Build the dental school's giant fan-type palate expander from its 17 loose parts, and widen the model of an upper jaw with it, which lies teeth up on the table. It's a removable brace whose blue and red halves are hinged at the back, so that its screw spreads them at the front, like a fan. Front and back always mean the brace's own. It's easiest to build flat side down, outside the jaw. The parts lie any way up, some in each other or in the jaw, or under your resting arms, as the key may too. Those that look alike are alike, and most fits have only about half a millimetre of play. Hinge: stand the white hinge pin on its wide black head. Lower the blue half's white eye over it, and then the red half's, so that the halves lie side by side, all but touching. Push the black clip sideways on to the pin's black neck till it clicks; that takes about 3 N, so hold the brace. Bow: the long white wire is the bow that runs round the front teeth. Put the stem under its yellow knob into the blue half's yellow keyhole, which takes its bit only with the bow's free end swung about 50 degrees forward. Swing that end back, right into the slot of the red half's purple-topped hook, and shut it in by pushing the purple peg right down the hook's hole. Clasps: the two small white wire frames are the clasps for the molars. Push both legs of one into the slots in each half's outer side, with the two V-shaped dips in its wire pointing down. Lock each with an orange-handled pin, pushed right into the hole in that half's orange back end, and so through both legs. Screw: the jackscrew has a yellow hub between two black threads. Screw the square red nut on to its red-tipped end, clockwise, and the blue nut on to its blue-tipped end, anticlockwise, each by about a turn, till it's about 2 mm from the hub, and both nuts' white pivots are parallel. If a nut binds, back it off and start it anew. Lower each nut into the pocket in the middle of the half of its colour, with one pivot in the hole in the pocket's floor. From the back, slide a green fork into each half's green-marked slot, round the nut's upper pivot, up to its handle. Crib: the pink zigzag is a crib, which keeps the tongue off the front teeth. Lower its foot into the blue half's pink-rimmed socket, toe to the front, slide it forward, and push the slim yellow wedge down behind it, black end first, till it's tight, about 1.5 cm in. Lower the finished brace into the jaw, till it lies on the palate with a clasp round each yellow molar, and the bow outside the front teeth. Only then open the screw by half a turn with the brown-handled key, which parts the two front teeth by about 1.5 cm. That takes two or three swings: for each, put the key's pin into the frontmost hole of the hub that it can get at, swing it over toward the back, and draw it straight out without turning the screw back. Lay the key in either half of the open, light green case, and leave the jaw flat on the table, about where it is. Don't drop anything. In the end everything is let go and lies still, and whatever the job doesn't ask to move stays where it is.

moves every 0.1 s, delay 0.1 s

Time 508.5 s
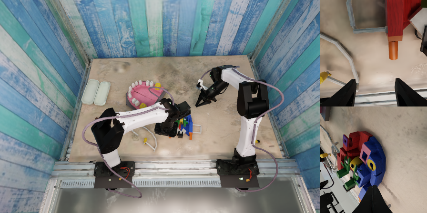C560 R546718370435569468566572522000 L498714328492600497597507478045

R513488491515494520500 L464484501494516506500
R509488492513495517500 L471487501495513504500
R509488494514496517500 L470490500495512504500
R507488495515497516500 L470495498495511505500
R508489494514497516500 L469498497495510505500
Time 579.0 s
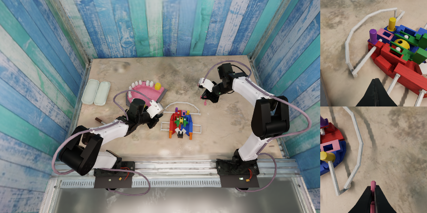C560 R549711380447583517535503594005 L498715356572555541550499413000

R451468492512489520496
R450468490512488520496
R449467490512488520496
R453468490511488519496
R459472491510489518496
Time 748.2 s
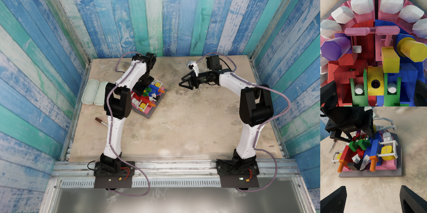C560 R522697397411543513531538587059 L468716397485599508550501587081

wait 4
L501502501
L501504502
L501506502
L501508502
L500510501
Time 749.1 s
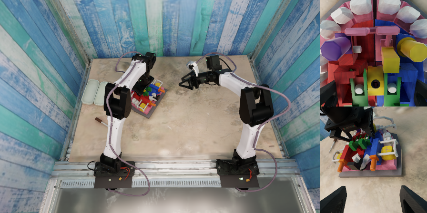C560 R522697397411543513531538587059 L468716398486599509550500587081

L500512500
L500512501
L501511501
L501510501
L501512501
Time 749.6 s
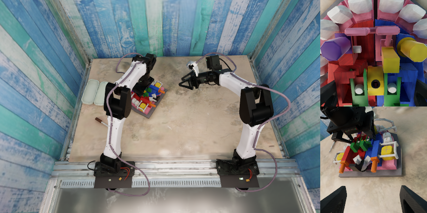C560 R522697397411543513531538587059 L468718397485599508550500587081

L500512502
L500512502
L500511501
L500512500
L500509501
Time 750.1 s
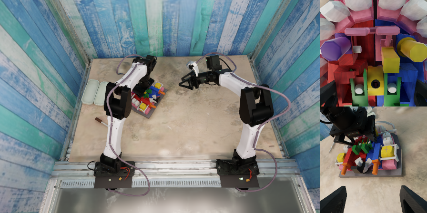C560 R522697397411543513531538587059 L468721397485599508550500587081

L500506501
L501506501
L501506500
L500506500
L500506500
L500506499
L500506499
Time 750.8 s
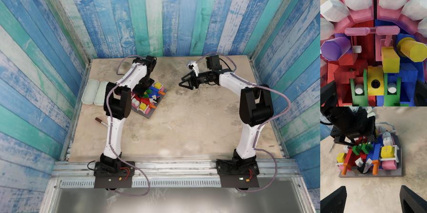C560 R522697397411543513531538587059 L468721397486599508550500587081

L499506499
L499506499
L500506499
L500505499
L500505499
L499505499
L499504499
L500504499
L500504499
L500504499
L499504499
L500504499
L500504499
L500504499
L499504500
L500504499
L500501499
L500499499
L499499500499500501514
L500499501500500500511
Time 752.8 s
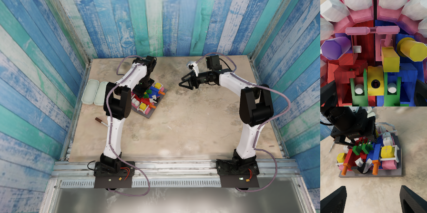C560 R522697397411543513531538587059 L468722397486599509550500587082

L500499501500500500508
L500498501
L500498500
L500498499
L500498499
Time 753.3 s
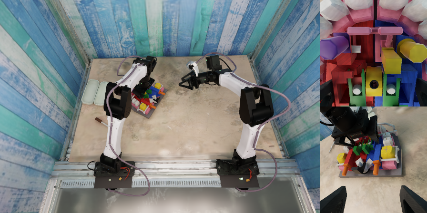C560 R522697397411543513531538587059 L468722398486599509548499588090

L499498500
L499498500
L500498500
L500497499
L500497499
L499498499
L499498499
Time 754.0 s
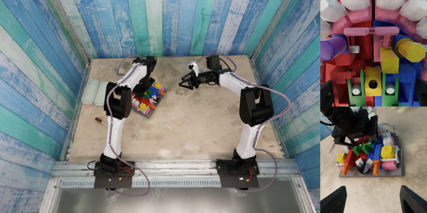C560 R522697397411543513531538587059 L469721398486599509549499587090

hold
hold
L499496497499500501500
L499491495498500501500
L498485495
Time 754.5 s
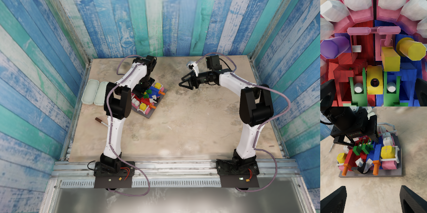C560 R522697397411543513531538587059 L468720397485599508550500587090

L498482495498499501500
L498478496
L499474497499500501500
L495479495499500500500
L490486491499500500500
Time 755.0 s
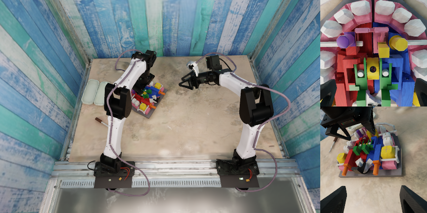C560 R522697397411543513531538587059 L469711398486599509550499587090

R504500505 L481488480497501500500
R508501509 L474483471496502499500
R507501509 L476479475
R507500513 L473470478498502496492
R507500515 L471470478496503494492
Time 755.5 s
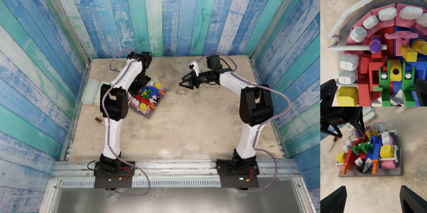C560 R523697398411544514532538587059 L462709391484599504551505586087

R506500515 L470475474492503494484
R504500510 L465482472490503492484
R502500506 L463487472489504491484
R500500503 L466489473490504490484
R500499503 L466493472491504488484
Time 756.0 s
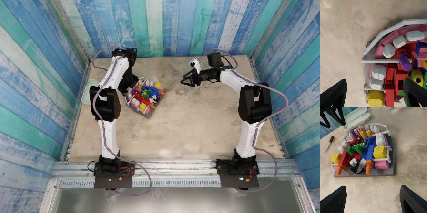C560 R525697402411544514533538587059 L444705385490599492553512584056

R500500503 L468496471491504486486
R500499503 L472497472492503486493
R500499503 L472498473494503485500
L473500472495503484500
L474501471495503484500
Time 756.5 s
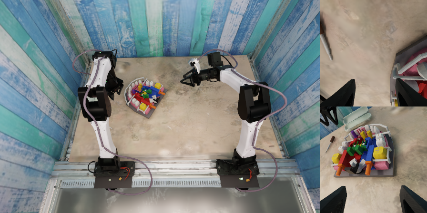C560 R525697403411543513531538587059 L430708378502598481556515582046

L474501472497502483500
L475501471498502482500
L477502471499502482500
L477503471500501482500
L478505472501500482500
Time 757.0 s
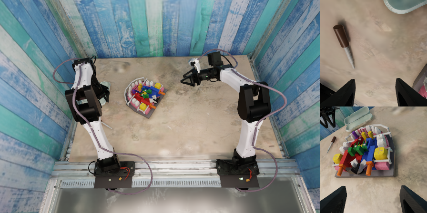C560 R525697402411543512531538587059 L414713368517595475557511581046

L481506474502499483500
L491503481502500486500
L496506486502499488500
L499509489502499489500
L499512488501497490500
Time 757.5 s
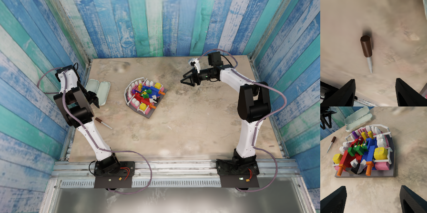C560 R525697402411543512531538587059 L406715361528593476558503582046

L496513489501496491500
L499512494501496492500
L503513497501497494500
L507514498501498494500
L507514498500497495500
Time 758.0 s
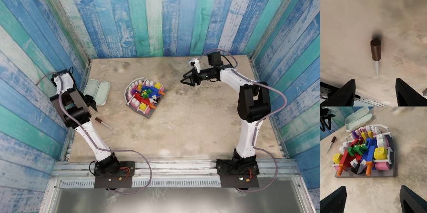C560 R525697402411543512531538587059 L403718358533591476556502583046

L506514498500497495500
L506515498500496496500
L506514497500496496500
L506511497500496496500
L505508498500496496500
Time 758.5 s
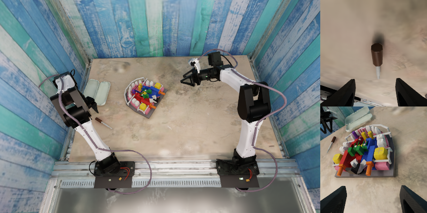C560 R525697402411543512531538587059 L403721357533591475556502583046

L505507499500496496500
L506506498500496496500
L506505498501496496500
L506505498501496496500
L505503499501497497500
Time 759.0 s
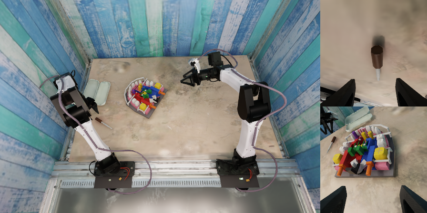C560 R525697402411543512531538587059 L404723357535590475556502583046

L503501501501498498500
L502499502
hold
hold
hold
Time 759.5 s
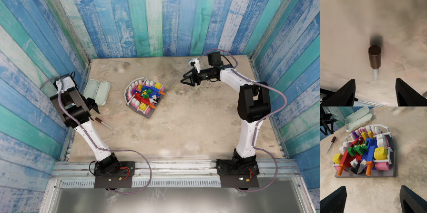C560 R525697402411543512531538587059 L405723357537590476554500584046

hold
L500507501501499501492
L499513503502498501492
L499513504502498501492
L498513505502499501495
L498513504
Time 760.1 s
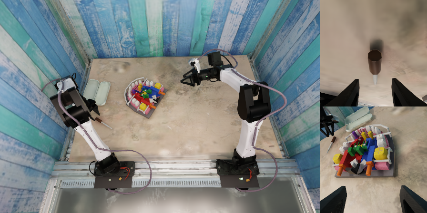C560 R525697402411543512531538587059 L405726357537590478553499585035

L500514501500499500500
L500513500
L500512500
L500512500
L500513499499500499500
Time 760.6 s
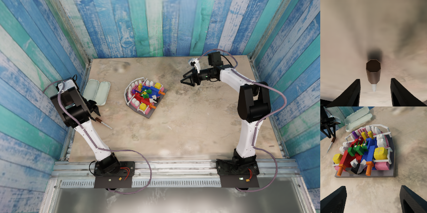C560 R525697402411543512531538587059 L405729357537591479552499585035

L500513499
L500511499
L500507499
L500505500
L500504500
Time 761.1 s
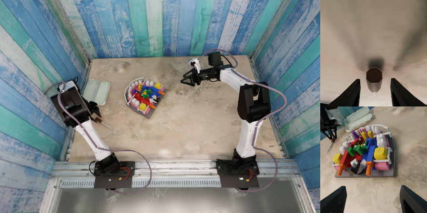C560 R525697402411543512531538587059 L405732357537590478552499585035

L500504500
L500504499
L500503499
L500502499
hold
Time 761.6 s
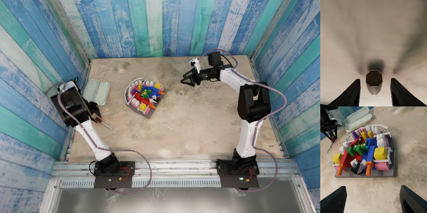C560 R525697402411543512531538587059 L405733357538590478552499585035

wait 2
L500500500499500500492
L500500500499500500492
L500500500499500500484
L499499501500500500484
L499498501500500500486
